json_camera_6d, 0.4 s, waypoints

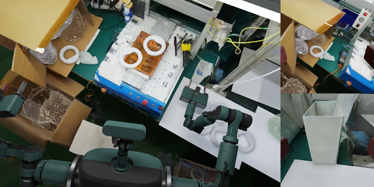R 359 -57 1227, 37 -78 51, 92 37 -12, 86. L -528 -32 832, 11 -79 60, 95 -9 -29, 86. Camera 1275, 0 -28 -96
{"right": {"position": [0.359, -0.057, 1.227], "rotation": [0.095, -0.511, -0.854, 0.923, 0.366, -0.116], "gripper": 0.086}, "left": {"position": [-0.528, -0.032, 0.832], "rotation": [-0.280, -0.607, -0.744, 0.954, -0.090, -0.285], "gripper": 0.086}}

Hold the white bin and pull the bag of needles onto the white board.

{"right": {"position": [0.380, -0.112, 1.269], "rotation": [0.096, -0.500, -0.860, 0.916, 0.382, -0.120], "gripper": 0.086}, "left": {"position": [-0.528, -0.032, 0.833], "rotation": [-0.280, -0.607, -0.744, 0.954, -0.090, -0.285], "gripper": 0.086}}
